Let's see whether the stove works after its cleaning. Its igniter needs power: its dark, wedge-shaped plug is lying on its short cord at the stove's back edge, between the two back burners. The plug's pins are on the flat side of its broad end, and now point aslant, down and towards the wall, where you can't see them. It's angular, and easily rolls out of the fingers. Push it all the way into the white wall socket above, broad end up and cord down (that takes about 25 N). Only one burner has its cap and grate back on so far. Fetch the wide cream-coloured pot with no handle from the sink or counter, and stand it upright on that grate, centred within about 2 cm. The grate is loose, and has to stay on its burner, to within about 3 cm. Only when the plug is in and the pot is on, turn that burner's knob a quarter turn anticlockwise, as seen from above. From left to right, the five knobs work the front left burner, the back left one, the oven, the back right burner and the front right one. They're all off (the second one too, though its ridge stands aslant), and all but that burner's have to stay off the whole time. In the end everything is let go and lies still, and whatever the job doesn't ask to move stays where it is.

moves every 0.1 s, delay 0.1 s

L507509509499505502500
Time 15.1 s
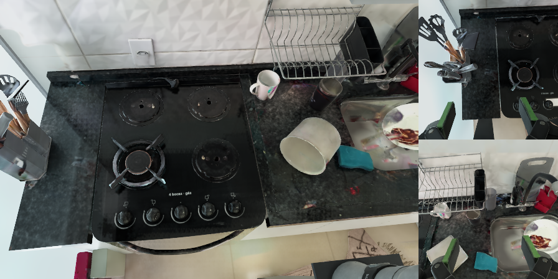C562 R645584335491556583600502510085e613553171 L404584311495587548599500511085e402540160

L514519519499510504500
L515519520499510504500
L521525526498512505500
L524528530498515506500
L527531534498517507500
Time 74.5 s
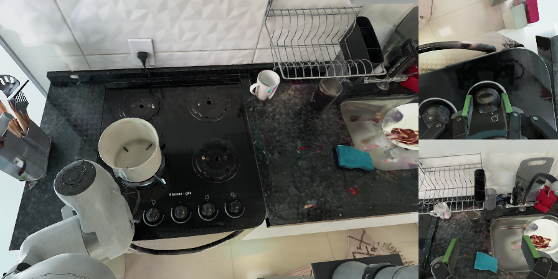C562 R645584335491556583600502510085e613553171 L447693287500600500401500515040e457539216

L498501499500492500490
L498501499500495500490
L498501499500496500490
L498501499
L498501499
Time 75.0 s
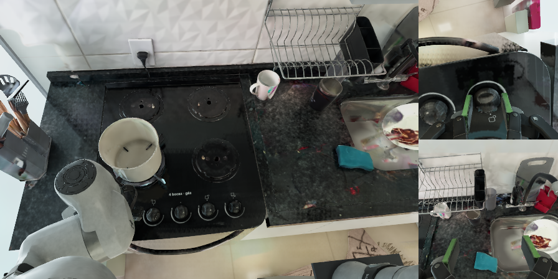C562 R645584335491556583600502510085e613553171 L447693287500600499400500506040e458540215

L498501499
L498501499501498500518
L498501499501498500518
L498500499501498500518
L498500501501498500512
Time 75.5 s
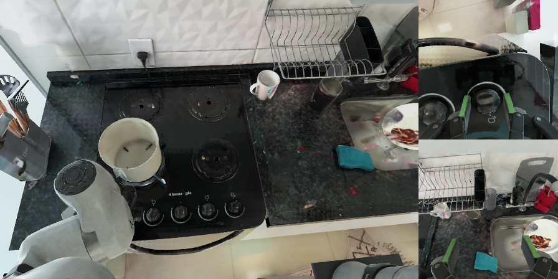C562 R645584335491556583600502510085e613553171 L447693287500600499400500506050e458540214

L499499503
L499499504
L499489504
L500478504
L500467502500505501500
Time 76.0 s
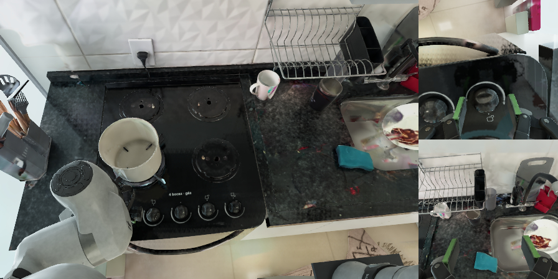C562 R645584335491556583600502510085e613553171 L447691287500600500400500504058e456539212

L501459498499509500500
L502450495498516499500e453465474
L502444492497520498500e450471462
L501459491498516498500
L500478493499511500500
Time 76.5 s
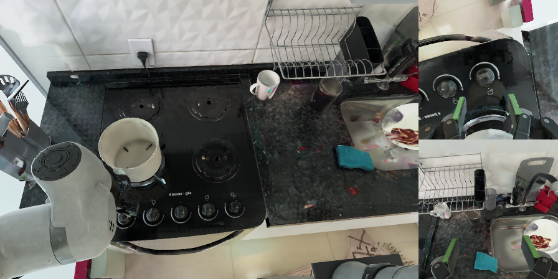C562 R645584335491556583600502510085e613553171 L447674288500600501402500518058e446531203

L497493496500507501500
L496498501500504502500
L496498504500503501500
L497498505500503501500
L498499505
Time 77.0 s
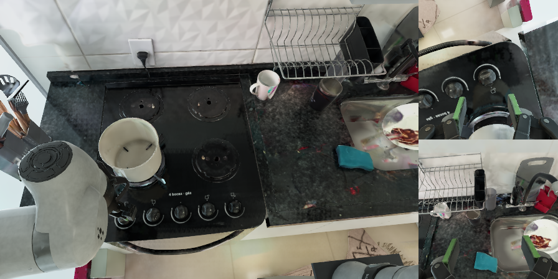C562 R645584335491556583600502510085e613553171 L447671286500600500403500523058e441529198

L499500503
L500500503
L501500503
L502500502
L503500501
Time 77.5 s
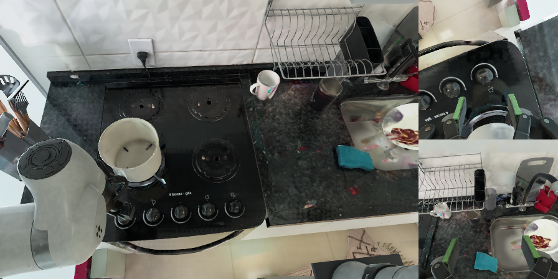C562 R645584335491556583600502510085e613553171 L446670287499600500403499525058e441529199

L504500501
L503500500
L502500500
hold
hold
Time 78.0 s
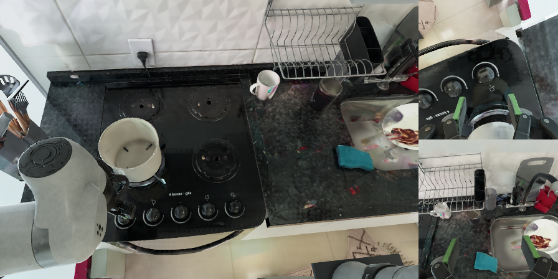C562 R645584335491556583600502510085e613553171 L447670287500600500403500525058e441528199

hold
hold
hold
hold
hold
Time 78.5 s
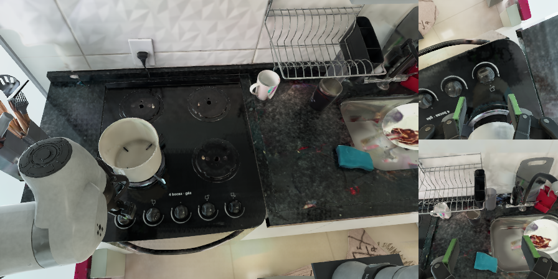C562 R645584335491556583600502510085e613553171 L447670287500600500403500525058e440528199

hold
hold
hold
hold
hold
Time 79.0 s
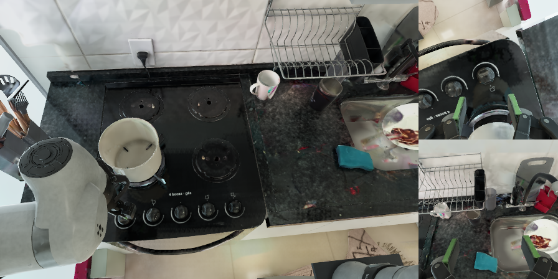C562 R645584335491556583600502510085e613553171 L447670287500600500403500525058e440528199

done
